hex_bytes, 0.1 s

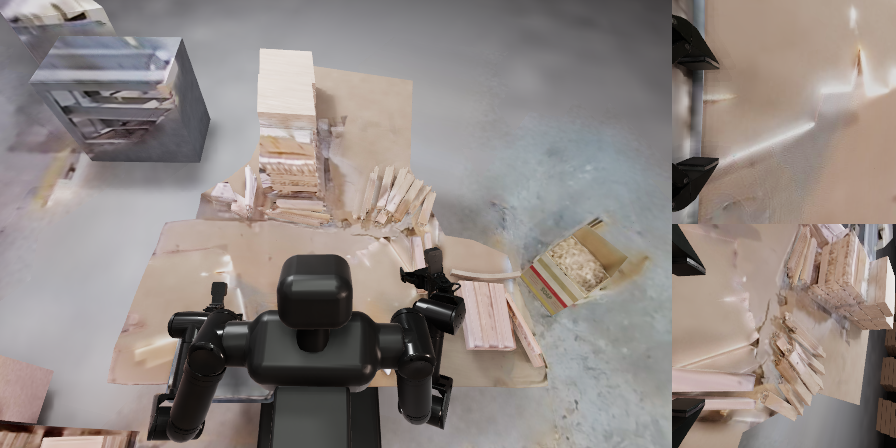R 304 1146 550, -22 60 77, 97 1 26, 107. L -378 1361 424, 1 93 36, 100 0 -2, 84. Camera 1376, 2 85 53, 100 -2 0

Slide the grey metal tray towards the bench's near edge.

8008008008008008000008008008008008008003A6
